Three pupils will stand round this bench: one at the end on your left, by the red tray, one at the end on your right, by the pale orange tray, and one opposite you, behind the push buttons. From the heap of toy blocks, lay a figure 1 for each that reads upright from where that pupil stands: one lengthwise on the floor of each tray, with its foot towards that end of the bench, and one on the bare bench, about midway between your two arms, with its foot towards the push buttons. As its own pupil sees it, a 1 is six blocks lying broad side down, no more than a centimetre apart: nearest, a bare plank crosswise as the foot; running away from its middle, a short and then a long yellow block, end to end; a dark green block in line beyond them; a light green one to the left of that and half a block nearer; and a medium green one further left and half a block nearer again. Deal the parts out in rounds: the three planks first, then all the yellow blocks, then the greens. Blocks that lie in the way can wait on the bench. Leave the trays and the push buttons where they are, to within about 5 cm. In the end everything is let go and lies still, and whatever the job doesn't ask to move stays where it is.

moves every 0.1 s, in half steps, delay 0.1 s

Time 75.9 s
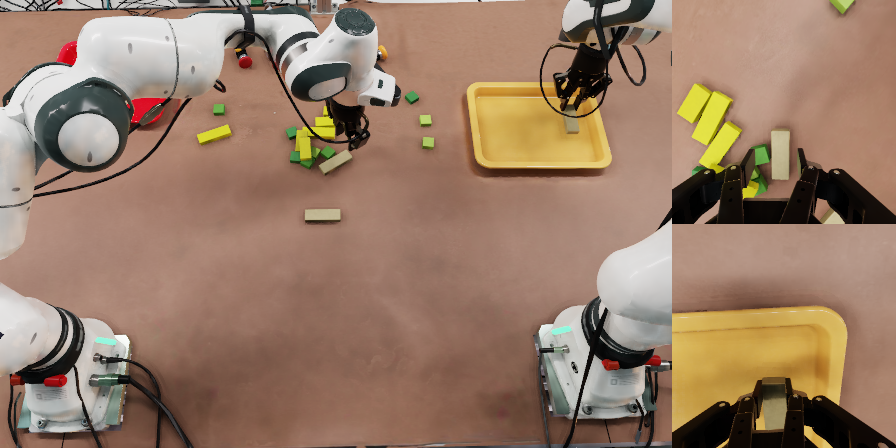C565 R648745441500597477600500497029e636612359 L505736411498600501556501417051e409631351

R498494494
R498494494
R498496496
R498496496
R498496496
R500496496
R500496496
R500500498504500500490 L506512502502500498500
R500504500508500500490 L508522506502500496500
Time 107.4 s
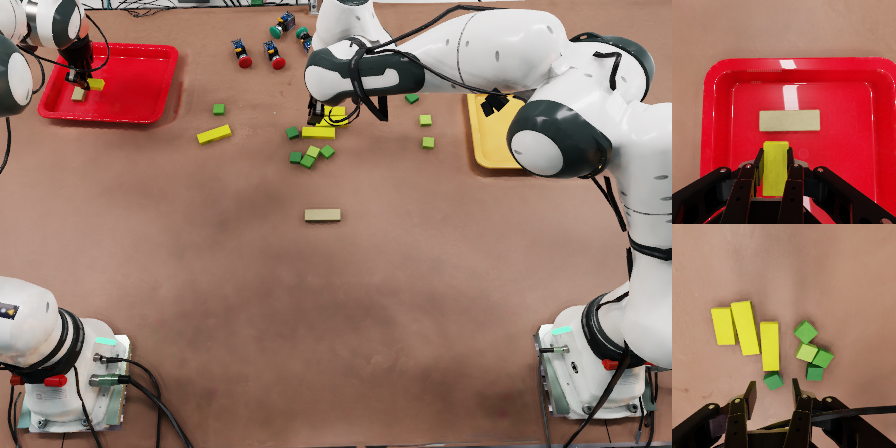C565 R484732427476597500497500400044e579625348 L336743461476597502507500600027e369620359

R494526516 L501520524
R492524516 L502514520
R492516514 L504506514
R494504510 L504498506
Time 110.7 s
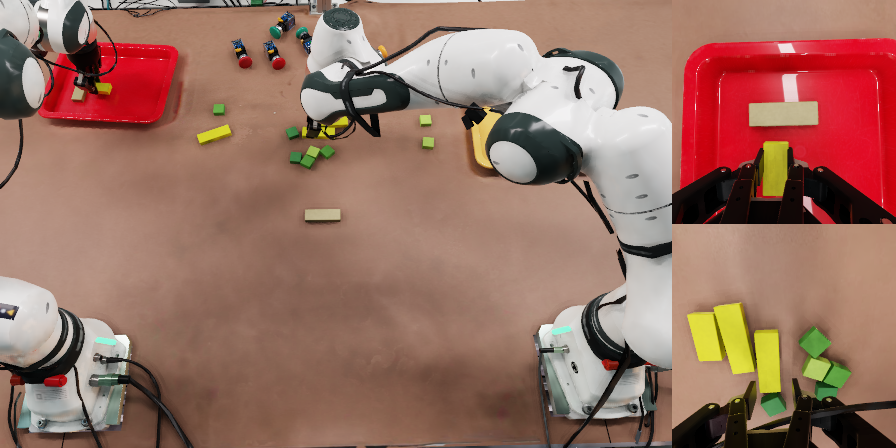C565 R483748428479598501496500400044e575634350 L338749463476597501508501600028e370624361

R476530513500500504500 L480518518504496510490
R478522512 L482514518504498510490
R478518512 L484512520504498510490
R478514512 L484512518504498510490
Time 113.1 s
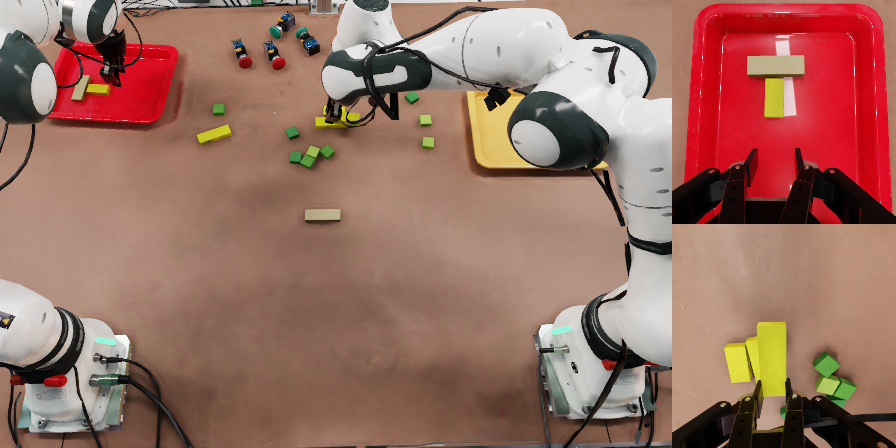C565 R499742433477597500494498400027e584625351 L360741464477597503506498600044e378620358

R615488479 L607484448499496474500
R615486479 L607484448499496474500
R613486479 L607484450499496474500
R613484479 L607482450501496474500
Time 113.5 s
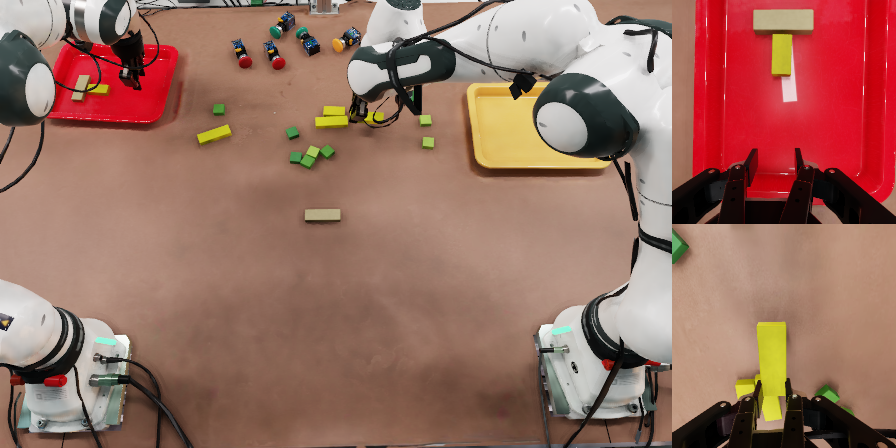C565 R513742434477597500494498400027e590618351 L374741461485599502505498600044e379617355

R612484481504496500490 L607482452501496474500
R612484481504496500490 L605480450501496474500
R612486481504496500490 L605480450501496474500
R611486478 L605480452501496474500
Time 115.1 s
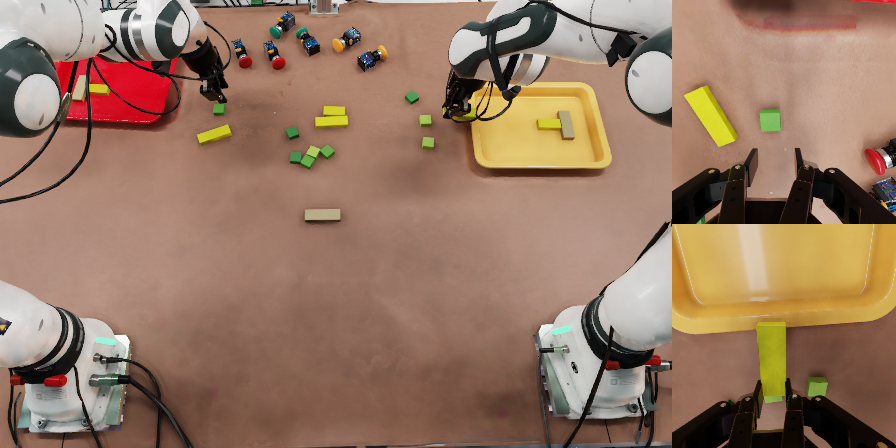C565 R572742436477597499495498400027e613604348 L432740449519598502499498600044e386614351

R606484480 L595476458498496478500
R609486478 L595476460498496478500
R609486478 L595478462500496478500
R607488476 L597482462500496478500
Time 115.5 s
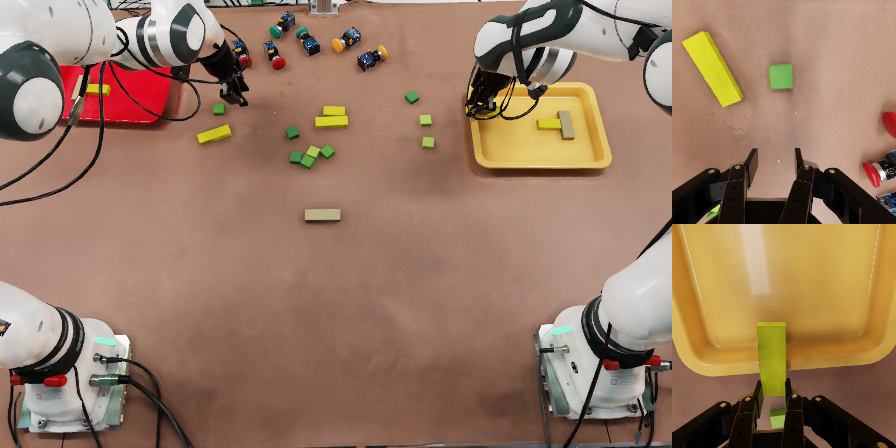C565 R587742438477597500495499400027e618602347 L445739446527596502498499600044e388614350

R605488474 L597484462498496478500
R603494474 L597486464498496478500
R601500474 L597488468498496480500
R575512474 L599490472498496480500
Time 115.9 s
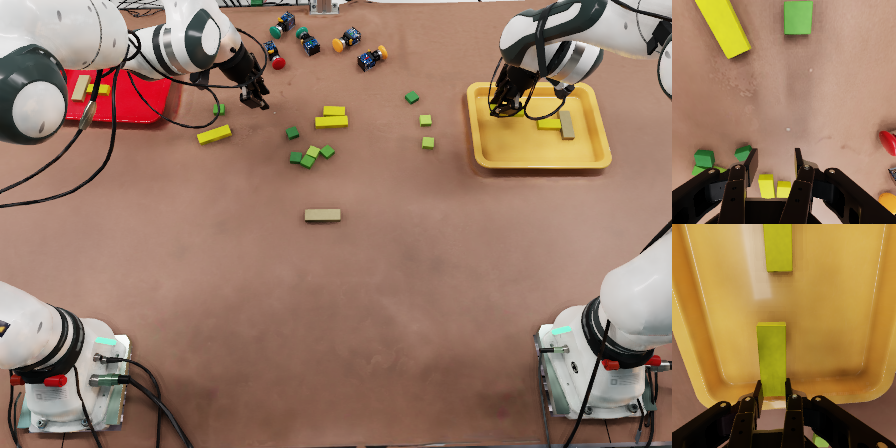C565 R602743438477597501495500400027e622601347 L459738442535594502497499600044e390615350

R549520473 L595490476498496482500
R523520475 L574488484500496486500
R510516478 L566488489500496488500
R506512482 L560486491500496490500
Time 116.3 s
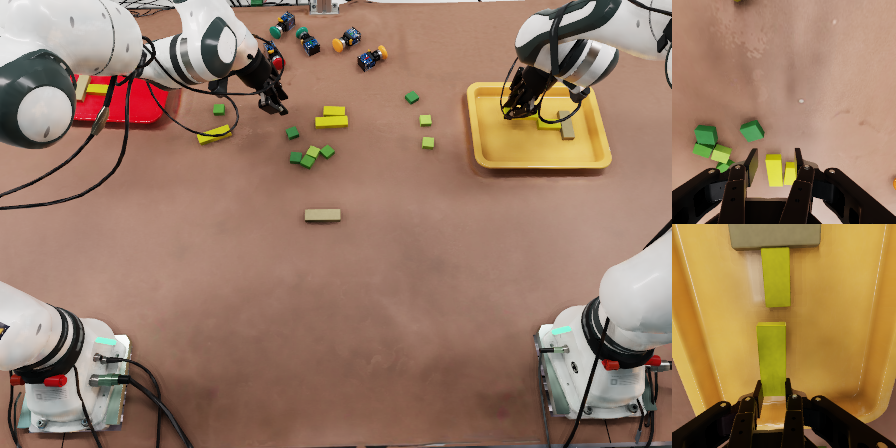C565 R607745437477597500495499400027e624602348 L470738438539592502496500600044e393616350

R506508486 L558486493500496490500
R506506486 L554486493500498490500
R506506486 L546486495500498490500
R506506486 L540488495498498490500
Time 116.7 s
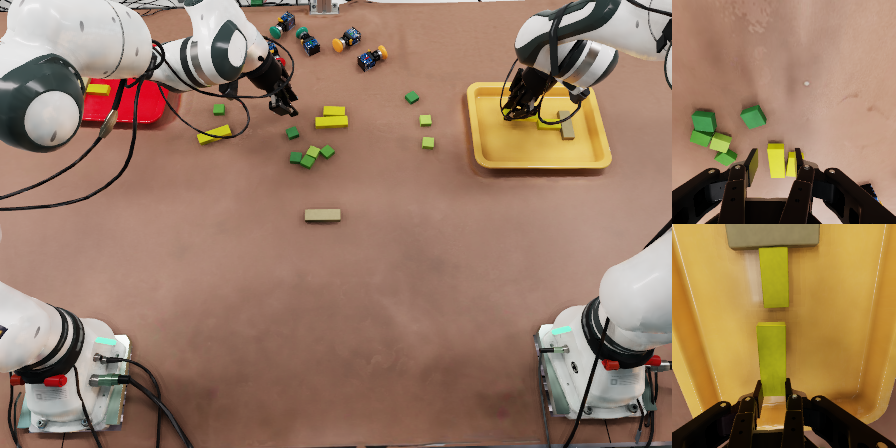C565 R607745436477597500496499400027e624602348 L475738437540591502496499600044e395617350

R506506488 L536488495498496492500
R506502492 L536486495498496492500
R504500496 L536486495500498492500
R502496498 L536486495500498492500
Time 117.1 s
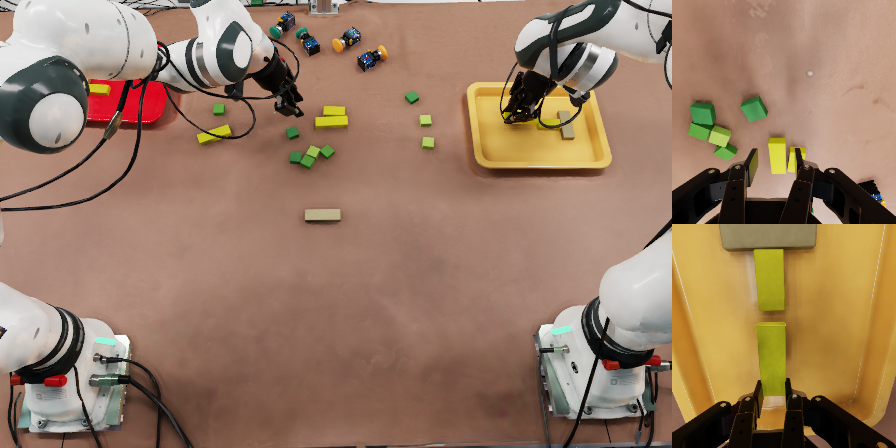C565 R608746435477597500497499400027e624602348 L479737437541591502496500600044e396618350

R502494500 L530488497500498492500
R500494500 L524488497500498494500
R500494500 L520488498500498494500
R500494498 L518488498500498494500
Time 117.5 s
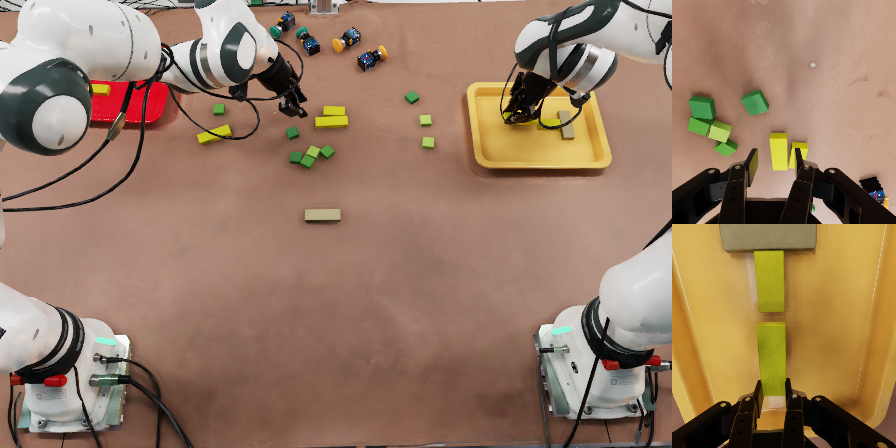C565 R608746435478597500497500400027e624602348 L480737436541591502496500600044e397618350

R500494498 L516488498500498494500
R500494498 L514488498500498494500
R500496498 L514488498498498494500
R500496498 L510490498
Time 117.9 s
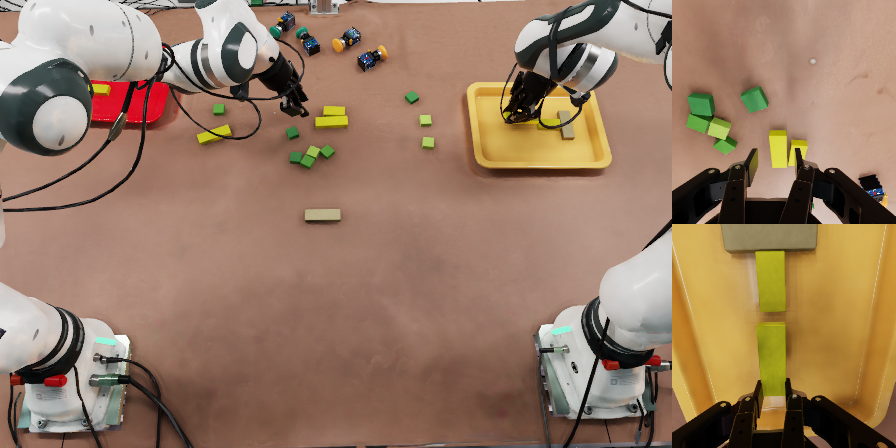C565 R608746435478597501497500400027e624601347 L482737436543590502495500600044e397618350

L504494498
hold
hold
hold
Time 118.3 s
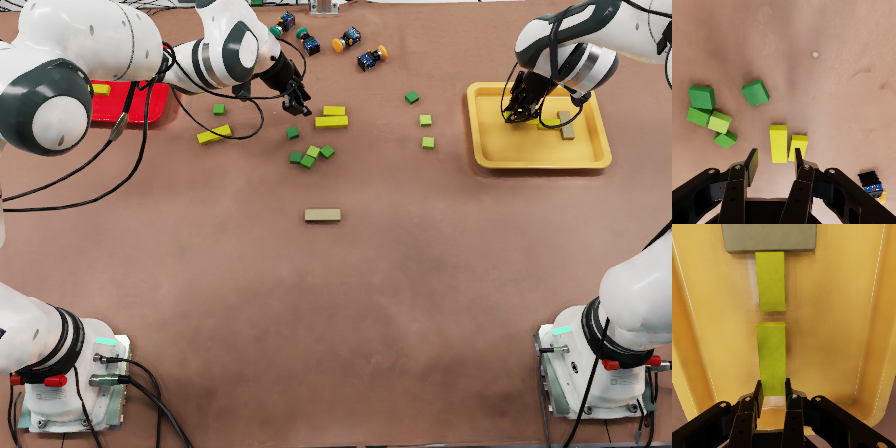C565 R608745435478597501497500400027e624601347 L482736436543590502494500600044e397618350

hold
hold
hold
hold
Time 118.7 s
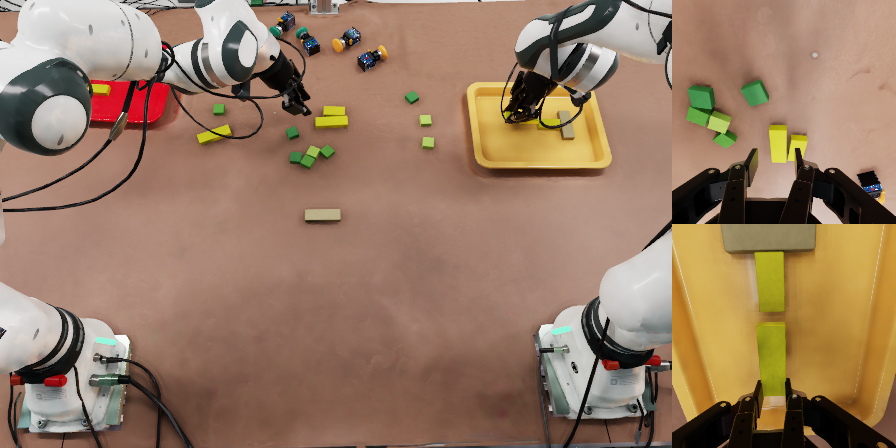C565 R608745435478597501497500400027e624601347 L482736437544590502494500600044e397618350

L498500496
L500500496
L500500496
hold
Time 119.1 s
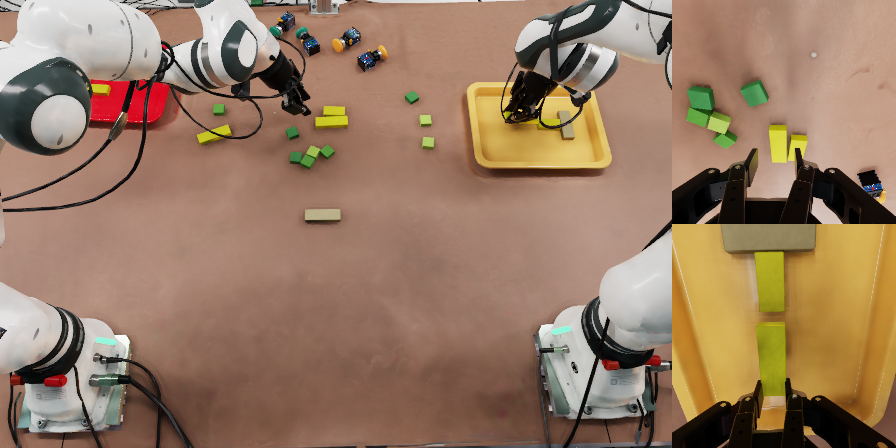C565 R608746435477597501497500400027e624601347 L482736436544590502495500600044e397618350

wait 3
R500504500500498500490 L508508502502500498500
R498508500500498498490 L516516506
R498514500 L528540507
R498520498 L538562509
R504526498 L542570515
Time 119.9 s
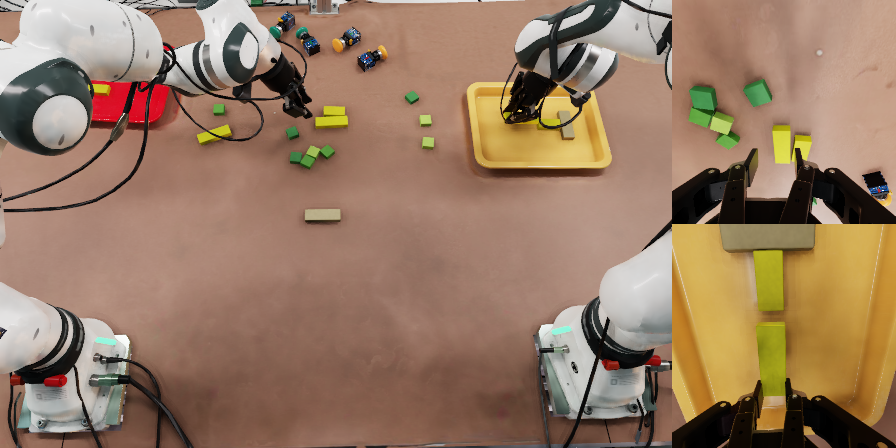C565 R607746434477597500497500400027e623601347 L484739435544590501496501600044e398620351

R508532500 L544570519506498498500
R510534502 L538556521506498498500
R512534506 L532542519506498498500
R510532510 L524528517504498500500
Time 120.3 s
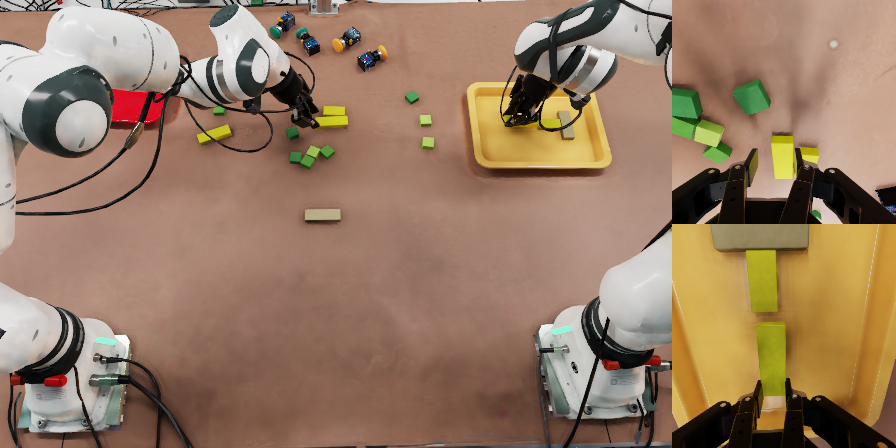C565 R608747433478597499497498400027e623601347 L488749435544590501496501600044e400626354

R510528512 L518520512
R508526514 L514514512
R506524514 L512510512
R506524516 L510506514
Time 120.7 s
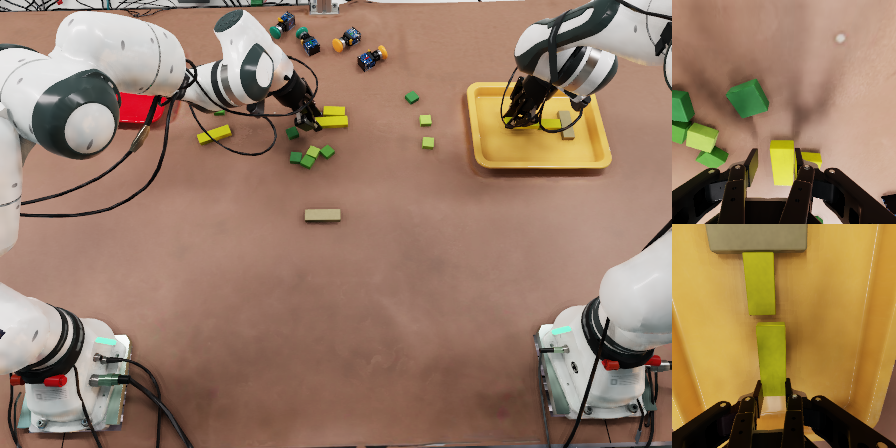C565 R608748433478597499497498400027e623602348 L488750435544590500496502600044e401628354

R506524516 L510506514
R504522512 L510506514
R502516510 L508506512
R498508510500498500517 L506506508
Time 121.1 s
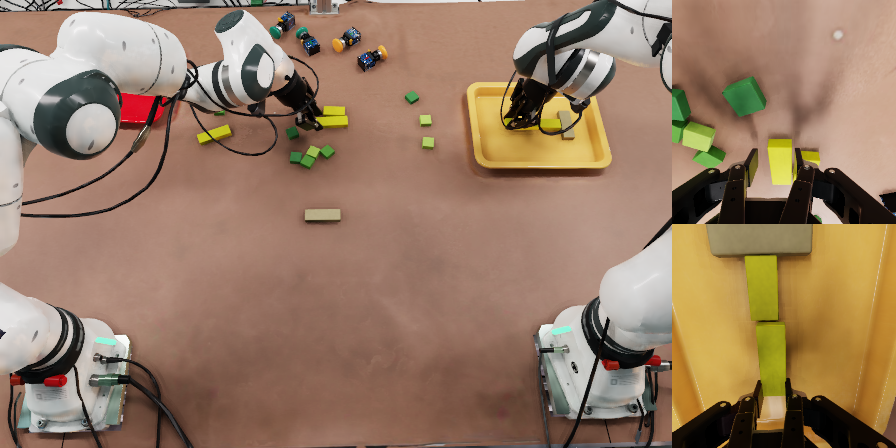C565 R610751433479598500497499400027e623603349 L489750436545589502496500600044e402628354

R496498510500498500517 L502504506
R496494508500500500517 L500502504500498502460
R496494502500500500510 L498498502498498502460
R498482492498500500500 L498496500498498502460
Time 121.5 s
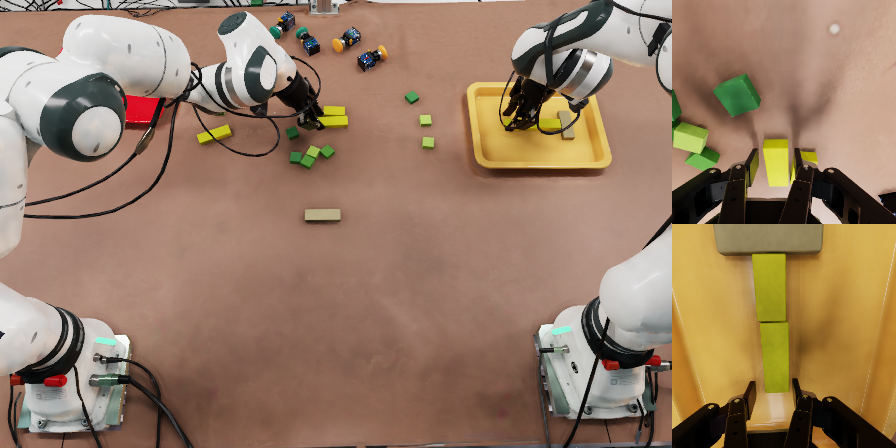C565 R609751435479598501498500400044e623604350 L490751437544590503496499600028e403629354

R498470486494500500500 L498496498498498500473
R478452488 L494486492496498502474
R460434489 L490474488494500504474
R436432493 L474452491494500504490
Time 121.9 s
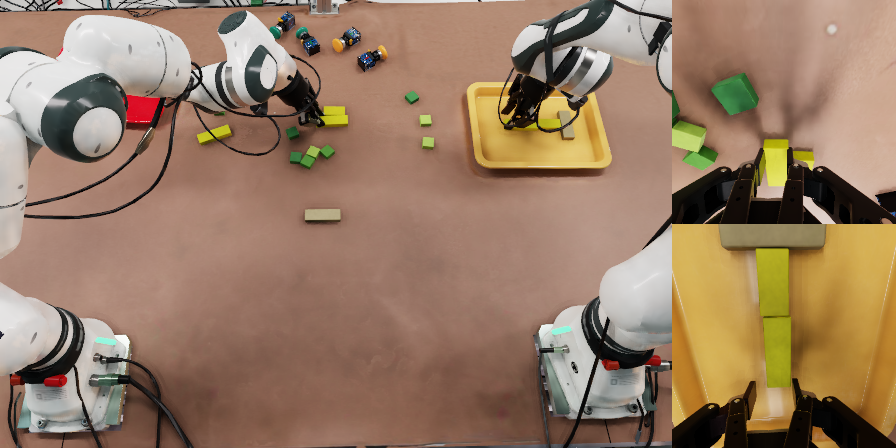C565 R607748436477597500499499400044e623603349 L490751437544590503494500600027e403629354

R420436494498502498500 L458430495
R410452494 L434426503498502502490
R410464494 L414432502
R412476494 L396452500500504500490
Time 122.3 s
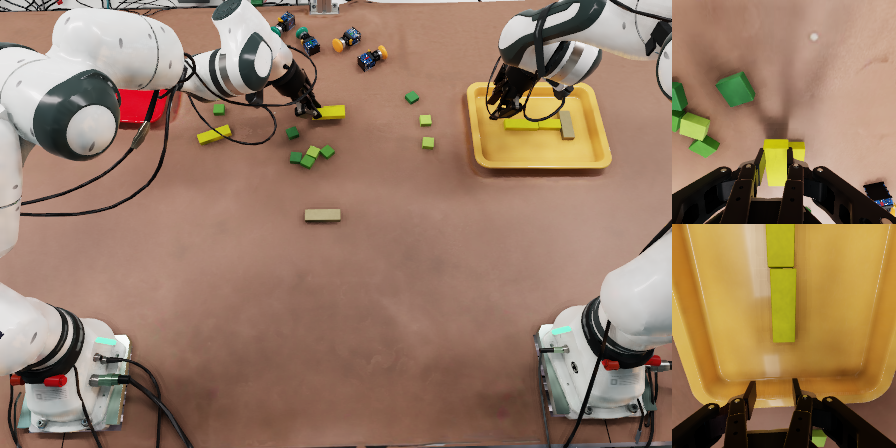C565 R591741438476597501499500400044e619601347 L484742441544590503493500600027e399625353

R416480496 L388470493500506500490
R416486498498502496500 L386482489500508500490
R418490500498504496500 L390486484498508500490
R418494502496504494500 L396486482498510500490
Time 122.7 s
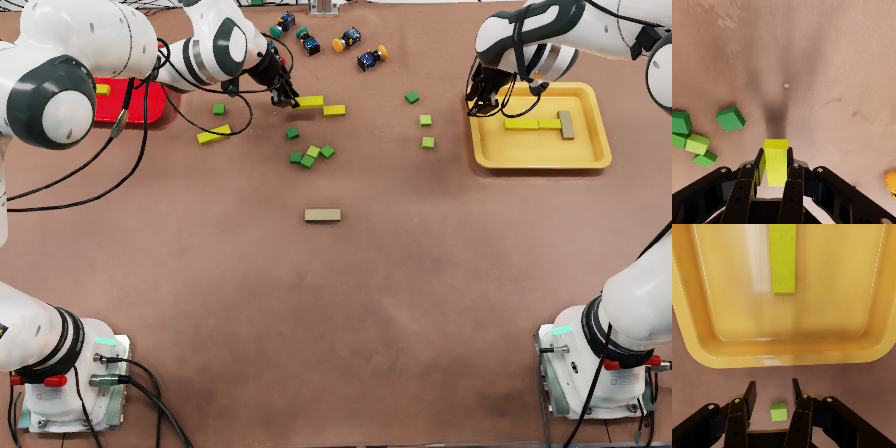C565 R579739438475597501498501400044e616602346 L470741445543590504493499600027e394621354

R416498506496504494500 L398484482498510500490
R414502508496502494500 L398482482498510498490
R414504508496502494500 L398482482498510498490
R414504508496502494500 L396482484500510498490
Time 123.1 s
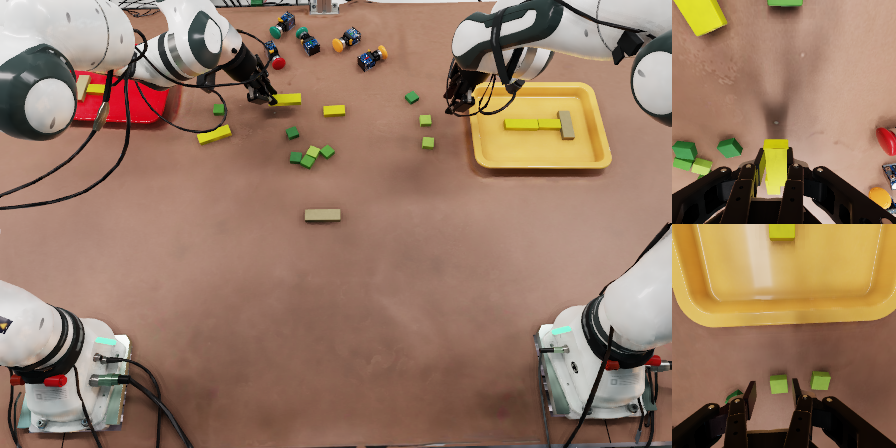C565 R563738439475597501498501400044e611604347 L455741448543590503494500600027e387619354

R416502508496504494500 L398482484500510498490
R414500510496504494500 L398482482500510498490
R414500510496504494500 L400482482498510500490
R414500510496502494500 L400482482498508500490
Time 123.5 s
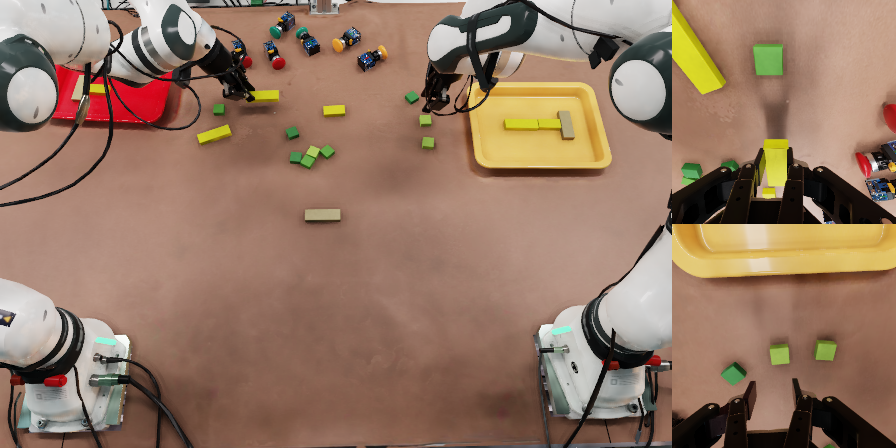C565 R551737440475597501497500400044e606607349 L442741450543590502496500600027e382617355

R414500510496502494500 L400484484500508500490
R416500512498502494500 L400484484500510498490
R414500512498504494500 L400484484500510498490
R414500512498504494500 L400484484498510498490
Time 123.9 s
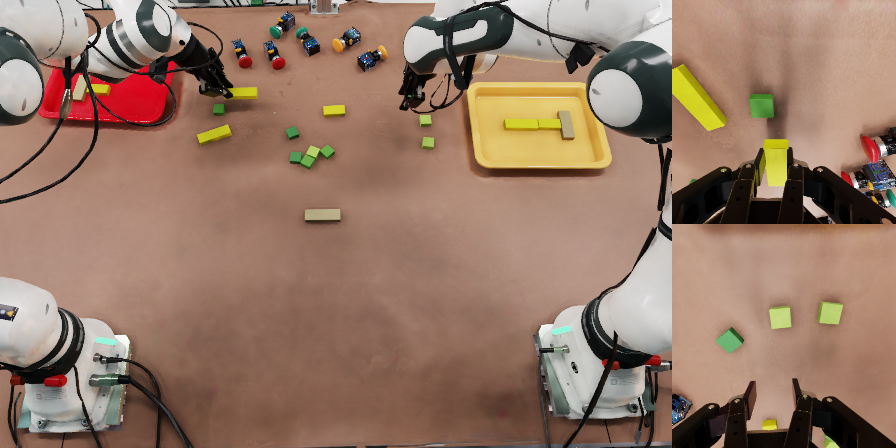C565 R535736441474597501497500400044e600611351 L426741453543590501497500600027e376616355

R414500512498504494500 L402484486500508498490
R414500514498502492500 L404484486500510498490
R416502514498502492500 L406484488500510498490
R414502516498504492500 L408482490500510498490
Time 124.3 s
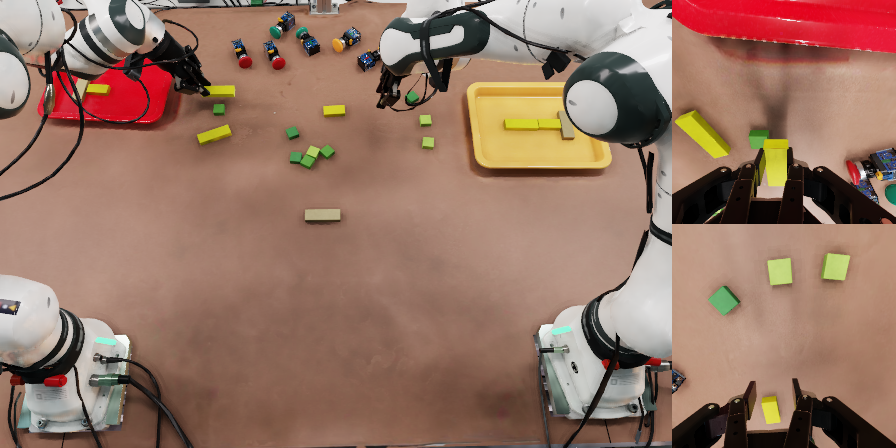C565 R523736442474597500497499400044e596615352 L413741455543590501499500600027e372616356

R414502516498504492500 L408482494500510498490
R416502518498504492500 L408482498500510498490
R416502518500502492500 L408484500500510498490
R430502518500502490500 L406486502500510498490
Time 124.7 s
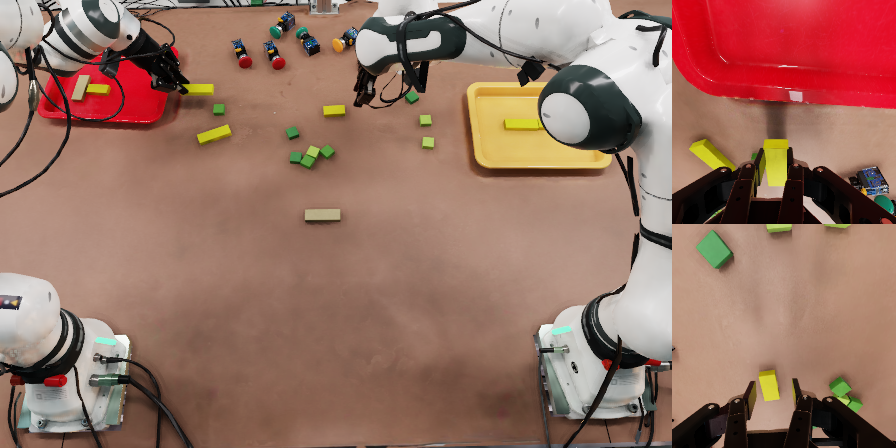C565 R509735443473596499497498400044e590622354 L399740456543590500500500600027e367616356

R442502519502504490500 L406490504500510500490
R466502515502504490500 L406494506500510500490
R486502514502504490500 L406500508500510500490
R502502510502502490500 L404504510500512500490
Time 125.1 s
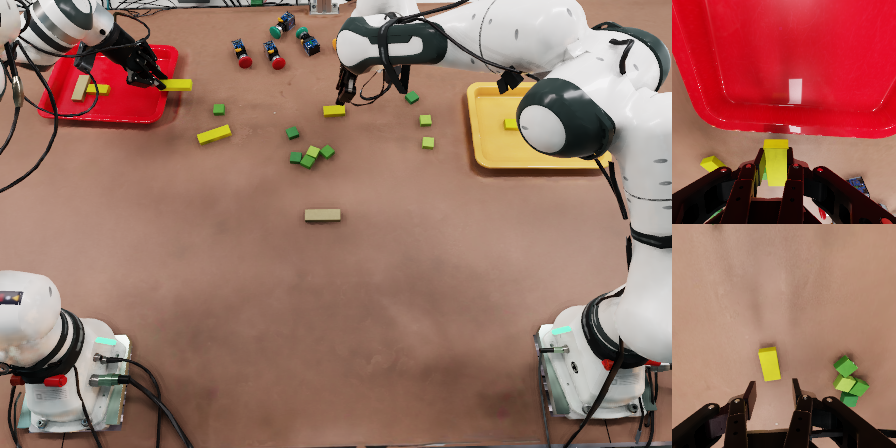C565 R500736445473596499496498400044e586627355 L384738459544590501500499600027e362617357

R510500508502502490500 L402508510500512502490
R510498504502502488500 L402508512498512502490
R510498502500502490500 L402508512498512502490
R506498502500502492500 L402508512498512502490
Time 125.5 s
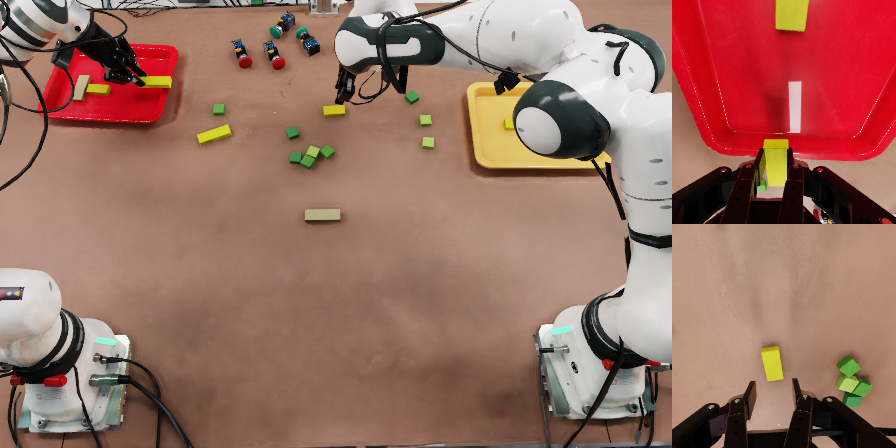C565 R501736445475597499496498400044e586628356 L372738461544590500501500600027e358619358

L406510512500512502490
L428510506500510502490
L438514505500510502490
L448518501498510502490
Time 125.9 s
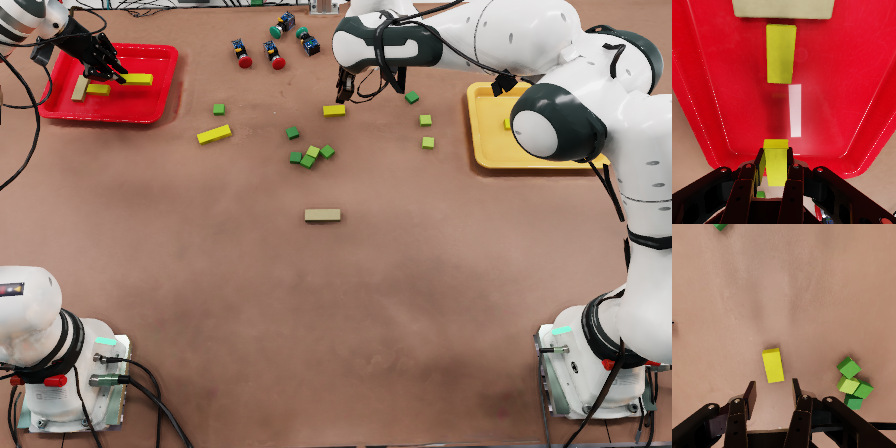C565 R502735445477597500496499400044e585628355 L361738463544590500502499600027e354623360

L452518501498510502490
L454518499498510500490
L458514499498510500490
L464516495500510502490
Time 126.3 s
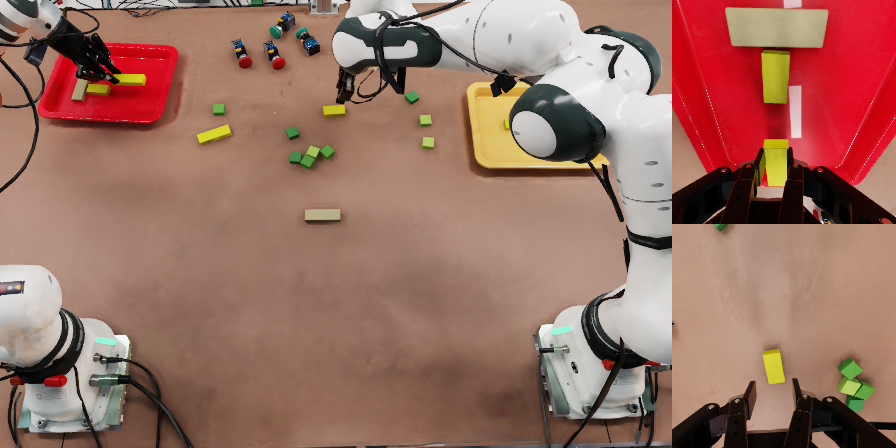C565 R502736446477597500495499400044e585629355 L355741465545589499503500600027e352626362

L470518495500508502490
L476520491500508502490
L476520493500508502490
L476520493500508502490
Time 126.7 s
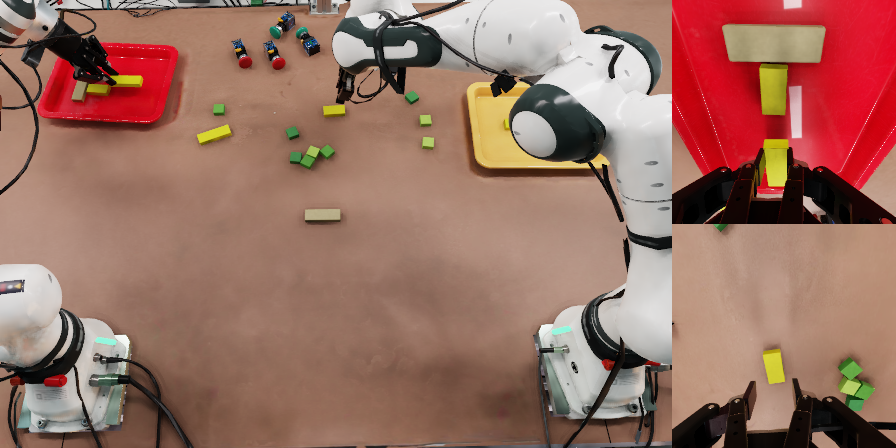C565 R502736446477597500495499400044e585629355 L354742465545589499503500600027e351628363

L476516493500508502490
L480512494500508502490
L482508494500508502490
L484504494500508502490
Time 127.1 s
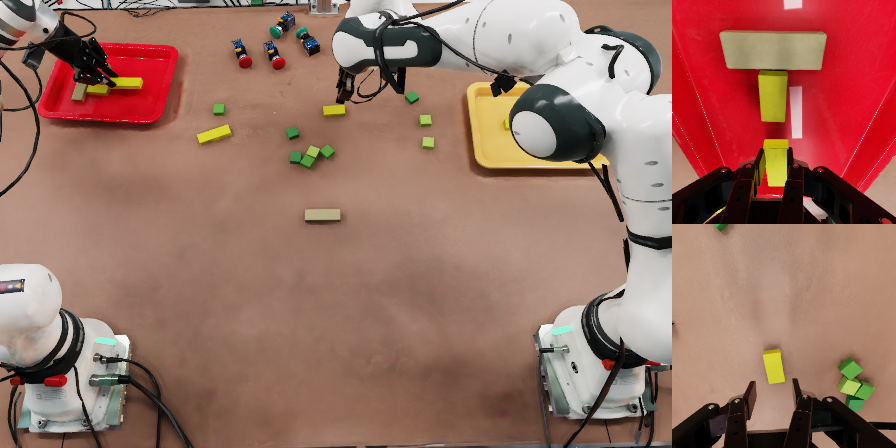C565 R502736446477597500495499400044e585629355 L353744465545589499503500600027e350629363

L484504492500508502490
L484504490500508502490
L486502492500506502490
L492502494
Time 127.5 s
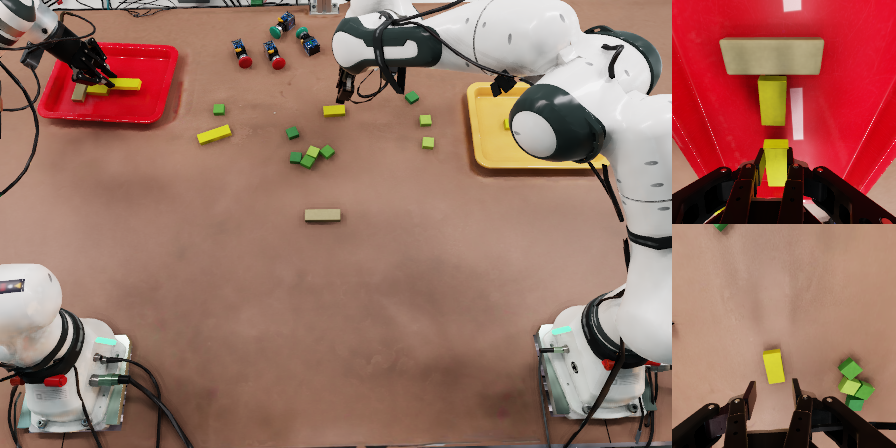C565 R502736446477597500495499400044e585629355 L351744464543590498506500600027e350630363

hold
hold
L504498500
hold
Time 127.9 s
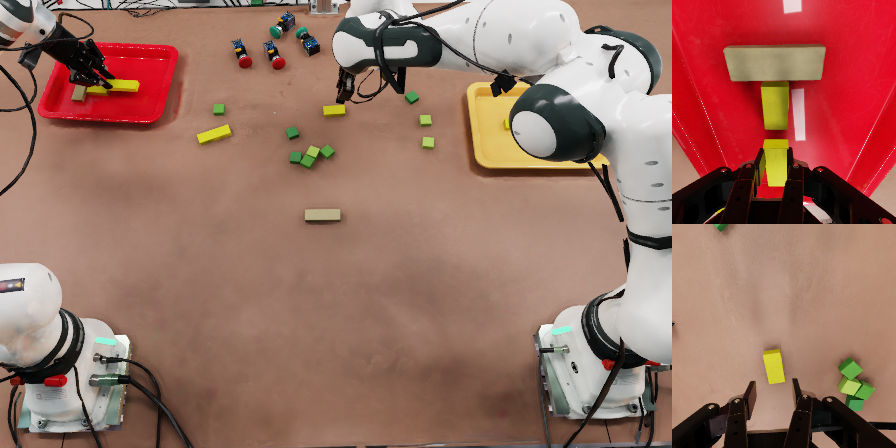C565 R502736446477597500495499400044e585629355 L351744464543590497507500600027e349630363

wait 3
R494510502502498502500 L502504500
R488520506502494502500 L504506498500500498490
R480546508504484504500 L504514498
R474572511506476504500 L504518498
R472582515506478504500 L498522500
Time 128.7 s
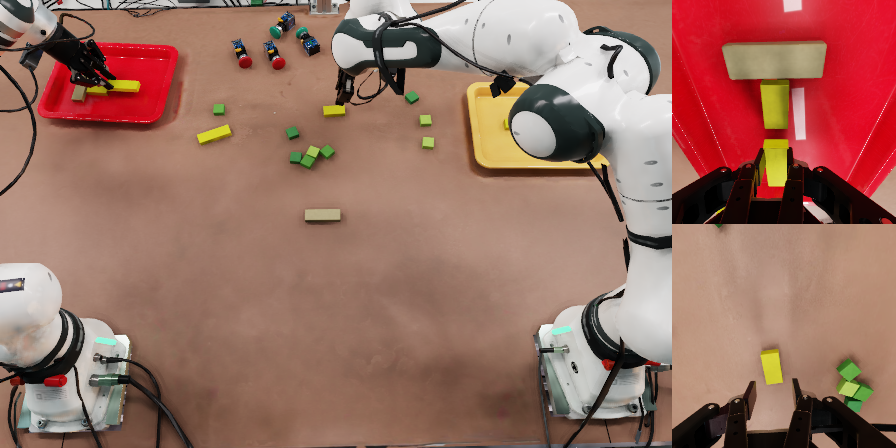C565 R501739444477597498500498400044e584631356 L351745463544590497507500600027e349630363

R472584521506486504500 L494524502
R474568521506492504500 L492522506
R476552521506494504500 L492518508
R482536518506494502500 L496512510
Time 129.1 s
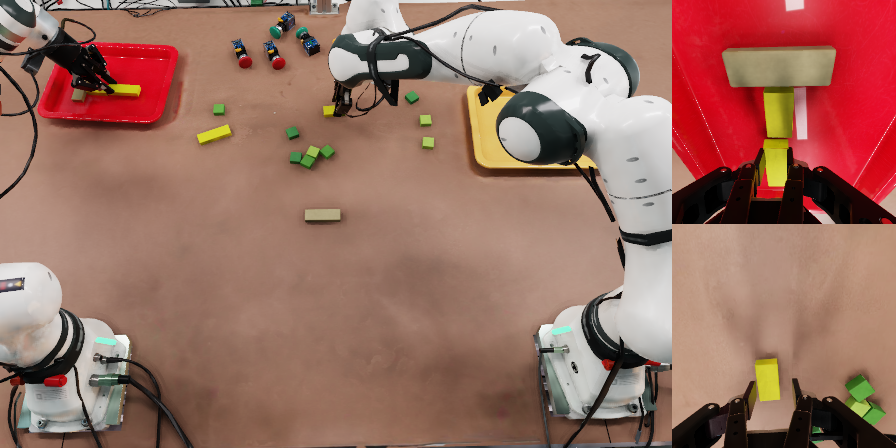C565 R499749444477597497505498400044e583637359 L350748463544590496507501600027e349632364

R488526514504496502500 L498508510
R490518512504496502500 L500504508
R492514512504496502500 L502502508
R492510512504496502500 L502502506
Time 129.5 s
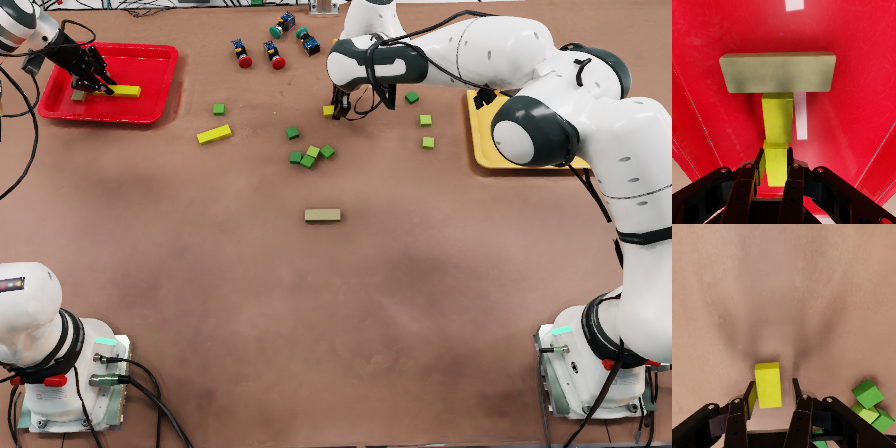C565 R498751445477597496505498400044e582640359 L350749463544590496507501600027e348632364

R492510512504496502500 L502502506
R492510510504496502500 L500502506
R492512510504496502500 L500502506
R492512510 L502502504502498500517
R494508510 L502502502502498498517
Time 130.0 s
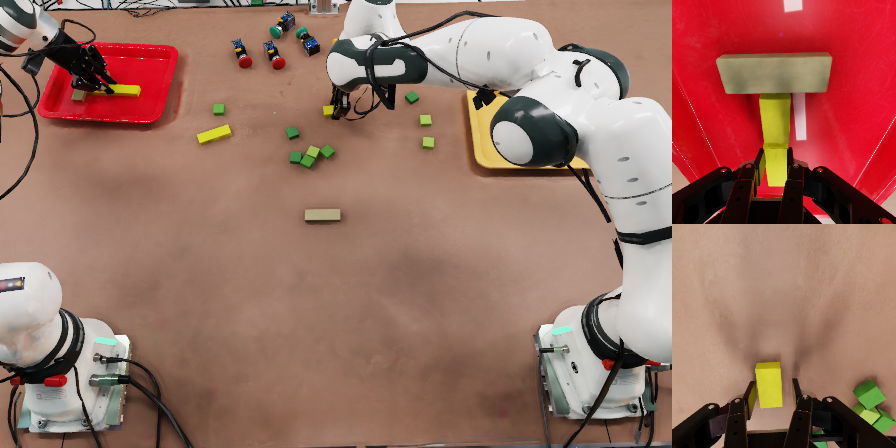C565 R498752445476597497506498400044e582641360 L350749464544590497507500600030e348632364

R496504508504498502460 L504500500500498498517
R498500504502500500460 L504498500500498498510
R500496500502500500460 L506484494498498498500
R500496498500500500473 L506470486496500498500
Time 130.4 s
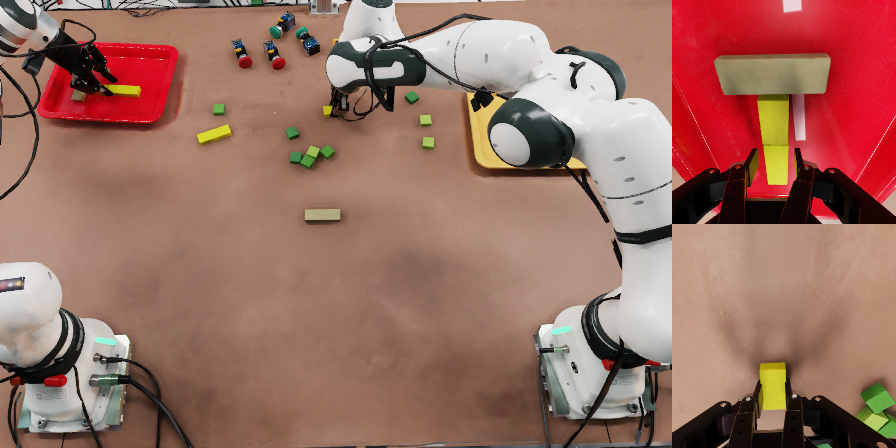C565 R497752446476597498507500400027e582642360 L350749464544590498506499600044e348632364

R504484494498500498473 L525452477494498500500
R508472490496500496473 L543436467494496502500
R509454468 L565434457494492508500
R507440446496496496490 L579440444494488512500
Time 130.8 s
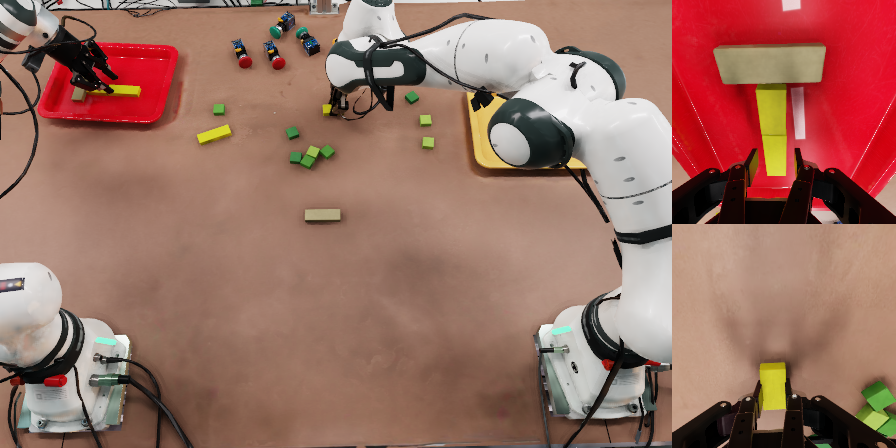C565 R496751447475597499507500400027e582640359 L353745464544590498507499600044e351629363

R508440418498486494490 L585454436494484518500
R510448396498478492490 L584466430494480520500
R513460386500466492490 L578474422492478522500
R515472386502458492490 L572480418489478524500
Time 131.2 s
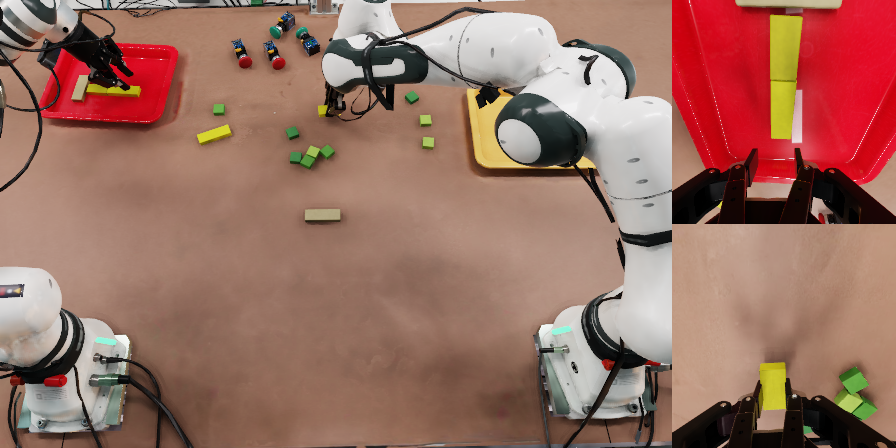C565 R493745438477597496517500401027e582634356 L368741460539592500500501600044e358620358

R519480388504452492490 L568482418489480526500
R522486390504450492490 L564482419491480526500
R524488391504450492490 L564480421491480526500
R524488393502450492490 L562480421493480526500
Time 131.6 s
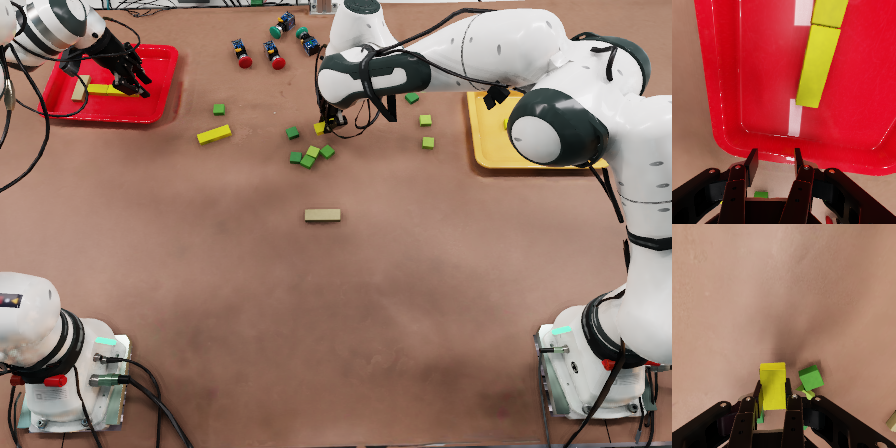C565 R492744424480598493542502409027e583627352 L381740453530595499491504599044e367613353

R524486393502450492490 L560480421493480526500
R524486395502450492490 L560480423495478526500
R524486393502450492490 L560480425495478526500
R524486393500450494490 L560478427497478526500
